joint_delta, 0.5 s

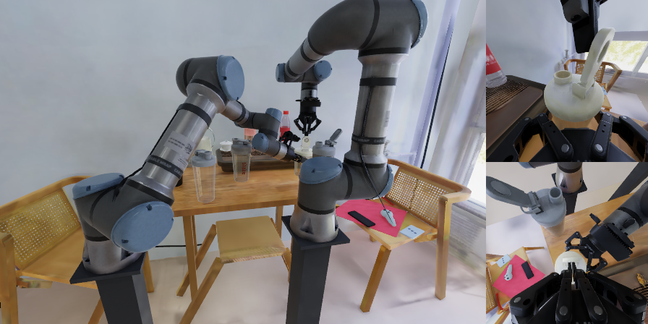R joints -95 -92 -103 -90 94 193, 406 -454 200, -25 9 -96, 33 94 0, 5. L joints -136 -136 -71 -181 -70 190, 417 -453 77, 33 -83 -44, -93 -37 0, 83. Camera -571 49 455, 92 -18 -34, -20 -98 0

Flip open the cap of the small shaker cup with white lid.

R506522468511501505501 L500498498499499501460
